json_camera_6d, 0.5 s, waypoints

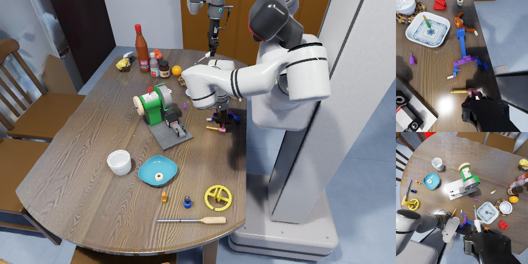R 55 -318 986, -5 70 71, -19 -71 68, 16. L 112 -31 1091, 13 56 82, 95 16 -26, 16. Camera 807, -1 -70 -71
{"right": {"position": [0.055, -0.318, 0.986], "rotation": [-0.980, 0.103, -0.171, -0.194, -0.707, 0.680], "gripper": 0.016}, "left": {"position": [0.112, -0.031, 1.091], "rotation": [0.273, -0.815, 0.512, 0.953, 0.155, -0.261], "gripper": 0.016}}

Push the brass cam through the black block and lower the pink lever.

{"right": {"position": [0.102, -0.395, 0.977], "rotation": [-0.987, 0.116, -0.114, -0.162, -0.642, 0.750], "gripper": 0.000}, "left": {"position": [0.054, -0.081, 1.105], "rotation": [-0.074, -0.829, 0.555, 0.997, -0.082, 0.012], "gripper": 0.000}}
